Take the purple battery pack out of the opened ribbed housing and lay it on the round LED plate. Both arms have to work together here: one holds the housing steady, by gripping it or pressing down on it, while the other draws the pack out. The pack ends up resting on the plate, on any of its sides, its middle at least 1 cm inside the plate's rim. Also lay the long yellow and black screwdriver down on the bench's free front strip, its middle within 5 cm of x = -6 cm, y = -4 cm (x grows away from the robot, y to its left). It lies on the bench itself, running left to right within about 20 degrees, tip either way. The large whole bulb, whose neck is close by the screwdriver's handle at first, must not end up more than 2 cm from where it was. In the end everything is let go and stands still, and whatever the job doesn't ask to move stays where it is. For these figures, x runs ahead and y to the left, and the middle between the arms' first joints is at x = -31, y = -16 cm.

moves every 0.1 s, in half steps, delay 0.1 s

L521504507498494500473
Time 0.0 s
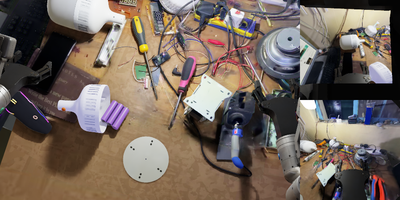C574 R570707319494526596600499507072e570697175 L431711334527559576594500466073e417698210

L543510515498490500473
L570508521500488498482
L573510523498486498500
L577508524497488496500
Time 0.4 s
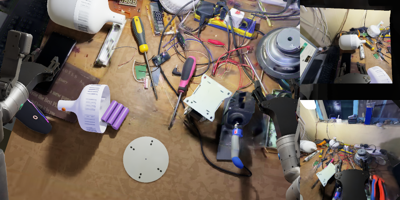C574 R570707319494526596600499507072e570697175 L441714337518561577597501476046e427701213

L573508525498486498500
L575512524498484498500
L577512524497486496500
L575512522495488497500
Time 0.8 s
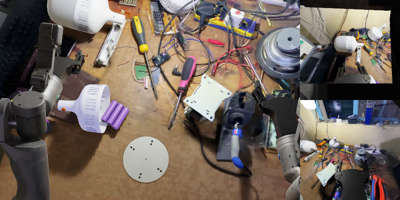C574 R570707319494526596600499507072e570697175 L454717342509563577599500488046e444704219

L575512522496486499500e575496524
L575512522498486498500e568492521
L575514524498488498500
L575514524496488499500
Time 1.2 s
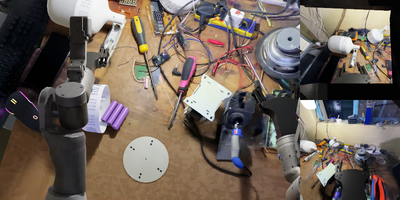C574 R570707319494526596600499507072e570697175 L465719346501565576600500498046e457703223

L573512523496488499500
L567516524498488500500
L567522526498488500500
L565524524496488503500
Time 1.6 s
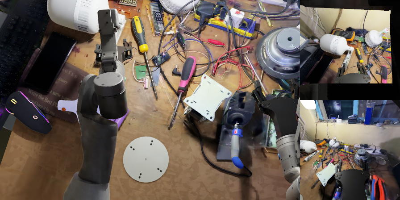C574 R570707319494526596600499507072e570697175 L481724351494567574599499510046e464701230

L556524523494488501500
L546526521492488499500
L535522517492488501500
L529516516494492501500
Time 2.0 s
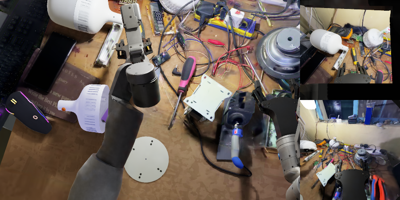C574 R570707319494526596600499507072e570697175 L490730354486571569598500520046e465698239

L518506509
L511508506496496499500
L511514506491494497500e493486532
L508512509492496499500e491484534
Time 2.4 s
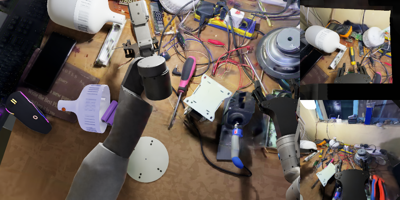C574 R570707319494526596600499507072e570697175 L494733355486575565597498523046e465695244

L500508510494496501500
L503510506494496501500
L507512505494496499500
L509512505491496497500e493484530
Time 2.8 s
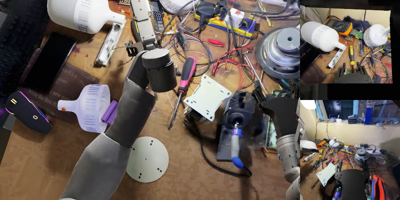C574 R570707319494526596600499507072e570697175 L494735357484577561597500526046e465692249

L505506503496496499500e484488527
L493496509
L496498503
hold
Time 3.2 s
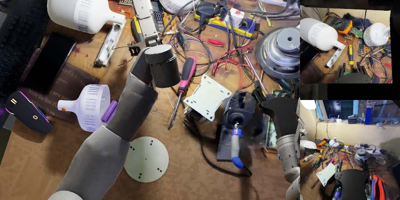C574 R570707319494526596600499507072e570697175 L495736357483579559596500527046e464691252

hold
L495522519
L491540534500502500500
L485544535
L491524520e482484527
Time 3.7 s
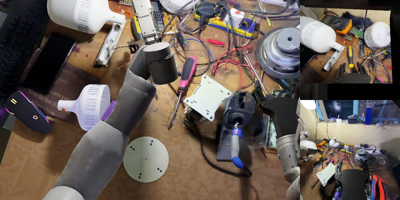C574 R570707319494526596600499507072e570697175 L494742362484579560596499526046e463689255

L494518515e482484525
L489518522
L491520518
L494516513
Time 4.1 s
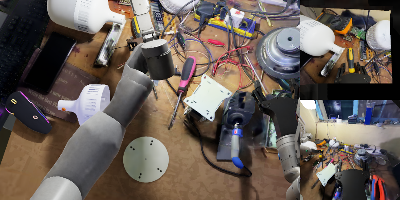C574 R570707319494526596600499507072e570697175 L493747365484579559596500527046e461685260

L498512511
L500512510e491484518
L502510510e489484520
L490506514
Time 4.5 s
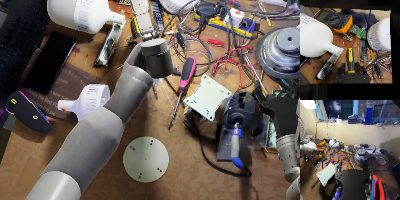C574 R570707319494526596600499507072e570697175 L493749367484579559596499527046e461683262

L496510511
L499508506
hold
L504498499
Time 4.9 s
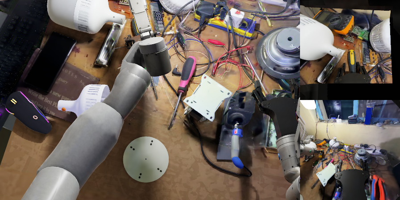C574 R570707319494526596600499507072e570697175 L491751368483579559596500527046e461682264

L504498499
L504498499
hold
hold
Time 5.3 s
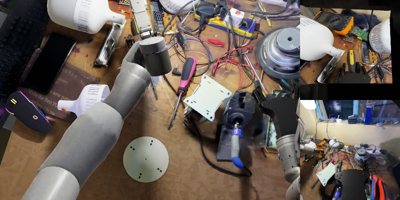C574 R570707319494526596600499507072e570697175 L492750368484579560596500527046e461682264

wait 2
L500500500498502500460
L500500500498502500460
L500500502500500500467
L498500502500500500471
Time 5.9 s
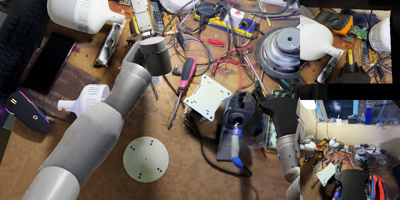C574 R570707319494526596600499507072e570697175 L492751368484579559597500526030e461682264

L500500500500500500471
L500500500500500500471
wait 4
L504482489
L510464476
L517444457
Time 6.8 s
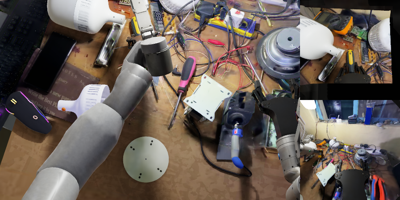C574 R570707319494526596600499507072e570697175 L493748367483579559597501526030e460683263

L519436442
L518448438502514498490e457538462
L514464437502526498490e441536463
L500480437502532502490
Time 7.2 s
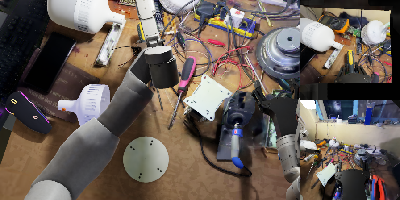C574 R570707319494526596600499507072e570697175 L496736354489579560599500517030e452690255

L506488434500536500490
L501494431500536500490
L501494431500536500490
L501496431500536500490
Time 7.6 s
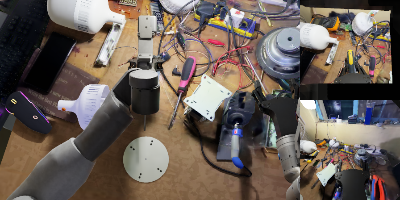C574 R570707319494526596600499507072e570697175 L498734340506579561600500490030e438695247

L499496433502536500490e433506462
L497498432500536502490e428496467
L497500432500536502490
L497498434500538500490
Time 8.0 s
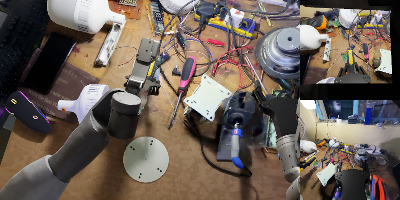C574 R570707319494526596600499507072e570697175 L499733328520579558595500467030e426695241

L495502432500538502490
L493502434502536502490
L496504436500536502490e419446503
L494504440500536502490e425438510
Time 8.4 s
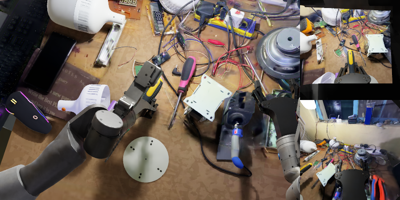C574 R570707319494526596600499507072e570697175 L499734312537579549580499440030e409687239

L491500447502538502490
L491502445502536502490
L491502445500536502490
L495504442500536500490
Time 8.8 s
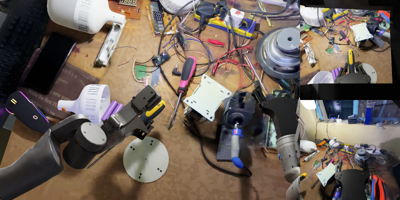C574 R570707319494526596600499507072e570697175 L498735300549579537560500420030e397675240

L493504444502536500490
L493506442500536502490
L491506445500536502490
L491506445502536500490
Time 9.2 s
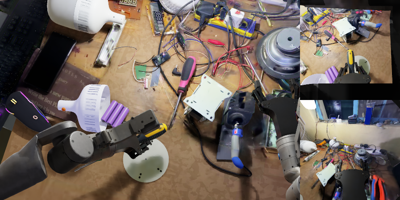C574 R570707319494526596600499507072e570697175 L497736288557579523537500407030e390667240

L491508445500536500490
L493508444500536500490
L494506448502536500490
L491508447500536500490
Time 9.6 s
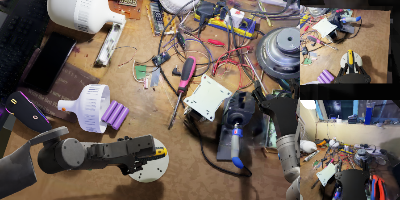C574 R570707319494526596600499507072e570697175 L496738276561579507510500401030e387661240

L493506444500536500490
L492512451500536502490
L493516455500536500490
L496524464500530500490
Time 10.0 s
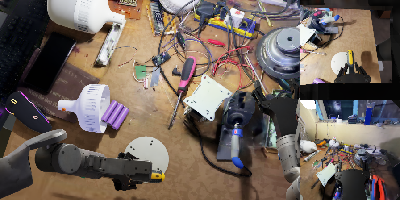C574 R570707319494526596600499507072e570697175 L495740265561579490483500401030e387659240

L500526472500520500490
L501522480500514500490e506516499
L500520488500506500490
L503520493
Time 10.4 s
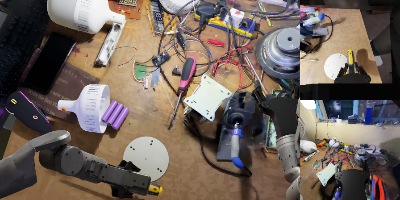C574 R570707319494526596600499507072e570697175 L494745261559579484473500404030e388661241

L501518496
L501516496
L503514495
L503514495
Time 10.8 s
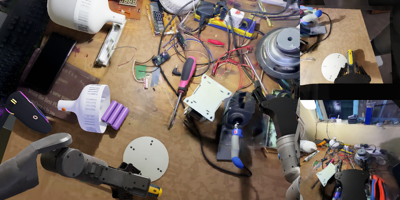C574 R570707319494526596600499507072e570697175 L494749260559579484473500404030e388663241

L501516496
L502512498
L502504498
hold
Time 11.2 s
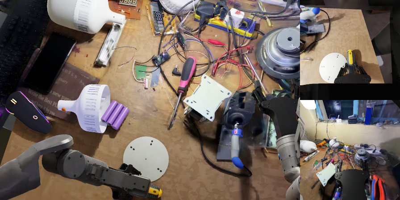C574 R570707319494526596600499507072e570697175 L494751260559579484473500404030e389663241

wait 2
R475504494496494499500 L502500500500502498521
R449508488491486497500 L502500500500502498521
R432510482489482496500 L500488502500500500518
R430512481487482496500 L499476504
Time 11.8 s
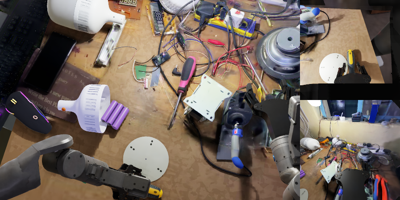C574 R562708317488532594599498514072e571696175 L494750259559579483472500404049e388663241

R426510481487480496500 L497468507502498500500
R452504490493486497500 L497478509
R452504490493488497500 L494470511
R439510484489484496500 L486456516500498502500
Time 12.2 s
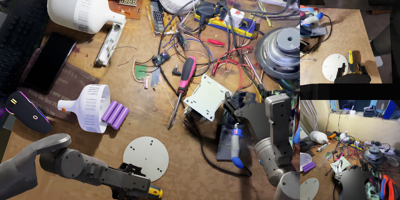C574 R550711314479539589597497524072e573696175 L494745260559579483473500404049e387661240

R426508483489480496500 L483448521500496502500
R452502490493488497500 L490464514
R452502490493488497500 L479470518
R439508485489484496500 L465466524500496500500
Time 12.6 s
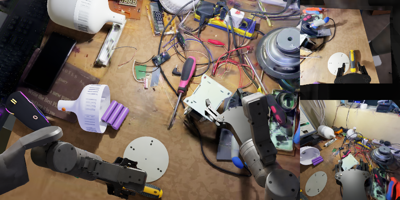C574 R539713311471546584594497534072e575697178 L491737262559579484474499403049e385656239

R426508483489480496500 L457460533502494502500
R452502490493486497500 L471474523
R452504490493486497500 L467478523
R439508485491484495500 L455478525500498500500
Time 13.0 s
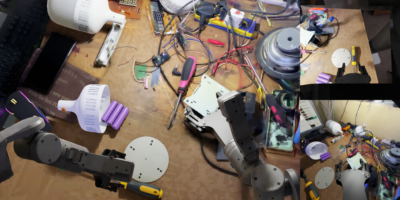C574 R527714308463552577589498545072e576698183 L484731267559579485476499403049e381650236

R428510483489482496500 L443478537
R452506490493488497500 L464484526
R452506491494488499500 L464484526502496502500
R439514487489486498500 L454478528
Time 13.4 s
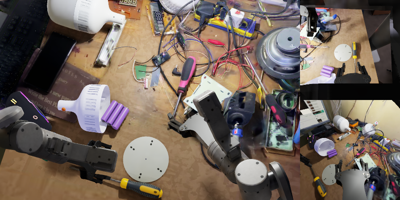C574 R516716305457558569584499554072e576699189 L476727271559580486478500402049e379645232

R427516487489482498500 L443476537502494502500
R450508492494488499500 L462484528
R461514496491486497500 L460486529
R455524495487480494500 L449484537500498500500
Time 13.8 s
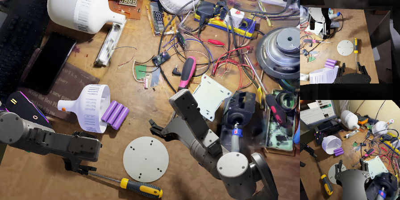C574 R505719303452563561579502561072e575700196 L468724276559580488480500402049e378641229

R455522499489480494500 L444484545502494502500
R468518501489480496500 L447486547502494502500
R476520502485478494500 L445488549
R485520506487480494500 L447490549500496502500
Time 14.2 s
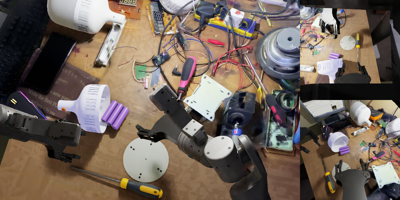C574 R497725301445571544568507573072e577699209 L456721285558581490483500402049e377640229

R483522509489480494500 L452494552500494502500
R483530507487478494500 L454498556
R485528508487480494500 L456498552502496500500
R486530512489482494500 L456502556
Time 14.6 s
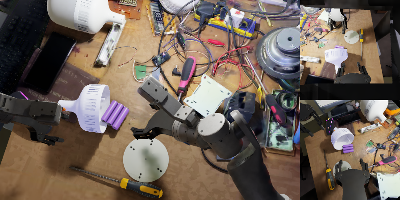C574 R493729302442576530557512581072e579696221 L448721294558581491485499401049e378641230

R480532511489482494500 L459506557502496500500
R481532509489482494500 L464508554
R485516506493488497500 L477504532
R485518508 L484502527500498500500
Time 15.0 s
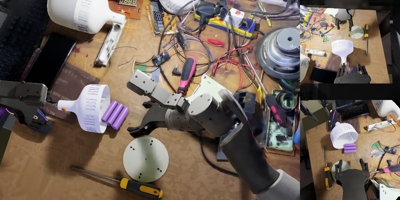C574 R490735303442580517548517586072e579692232 L440723303558581493488500401049e380644234

R478522503 L484504527
R480524501 L484504529502498500500
R484522503 L486502525
R486518502 L489502518
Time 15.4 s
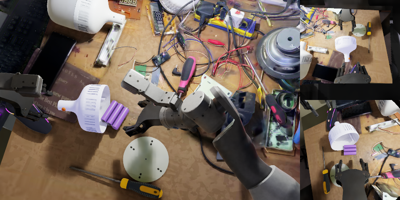C574 R486739304442580516547517587072e577692234 L437724308558581493489500401049e381646237

R488514502 L490502516
R490512502 L492502515500498502500
R490512502 L492500515
R490512502 L492500513
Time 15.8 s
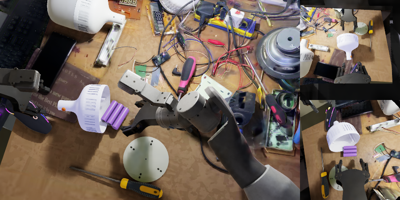C574 R484742305442580516547517587072e575692234 L436725311557582494490500400049e382647239

R490512500e501496506 L492500511
R494506499e505496505 L495498509
L499498504
R505502503
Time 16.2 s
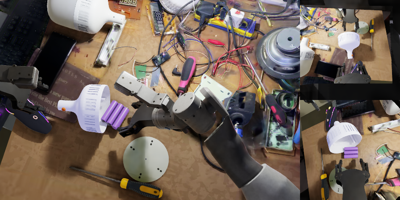C574 R482743305441580515546517587072e574692235 L434725312557582494490500400049e382647240

R504502501
R504502501
hold
hold
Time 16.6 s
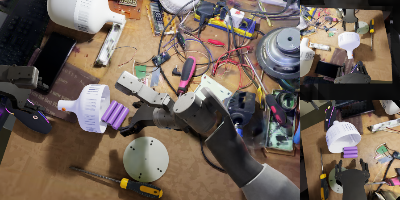C574 R483744305442580515547517587072e574692235 L434725313557582494490500401049e383648240

hold
R494506501 L510512500
R488512504502502500500 L520528501
R480518503504502499500 L530544497
R478518500 L528550496
R482516499 L525544494
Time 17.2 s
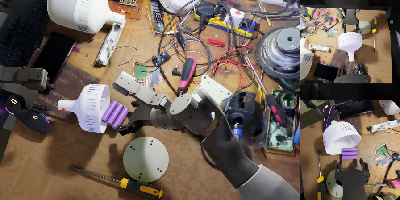C574 R481747306443580518548515587072e572693235 L440731313557582495490501401049e384650242

R488508500 L514526496
R490508500 L511522494
R490508500 L512522496e503498508
R490508500 L513524494e504496510
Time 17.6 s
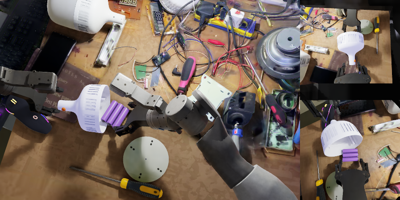C574 R479749306443580518548515587072e570693235 L443737313557582494490500401049e385652244

R490506500 L510516498
R492504499e503496508 L510514498
R492504499e506494509 L510514498
R496504503 L508514497
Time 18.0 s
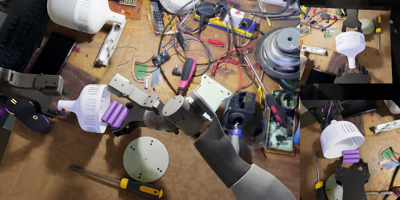C574 R477750307442580518548515587072e570693236 L445739313558582495490501401049e386652245

R498506500 L507516495
R496504501 L505512495
R496500499 L501508496
R496498499 L499504496
